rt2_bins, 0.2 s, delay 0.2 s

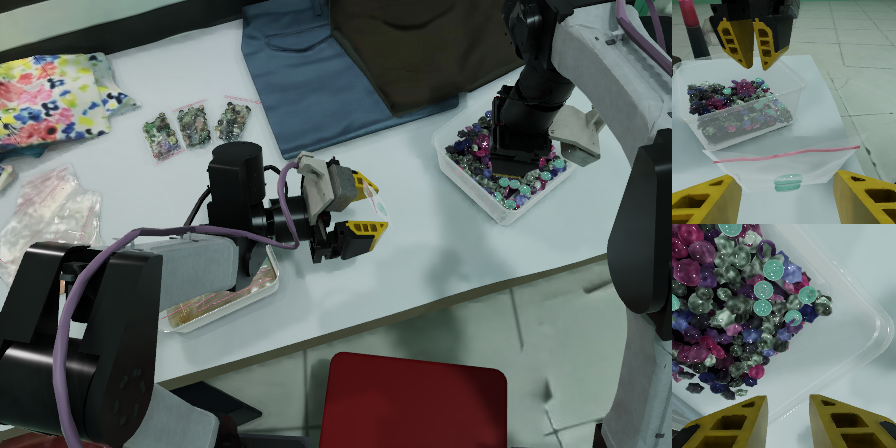R 391 -125 111, -4 17 -99, -100 8 5, 22. L 310 43 122, 25 -94 -25, -96 -26 2, 48. Camera -4 -2 745, 42 13 -90, 5 -99 -12

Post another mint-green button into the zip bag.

0 130 124 121 118 127 129 198 128 128 128 128 128 128 136
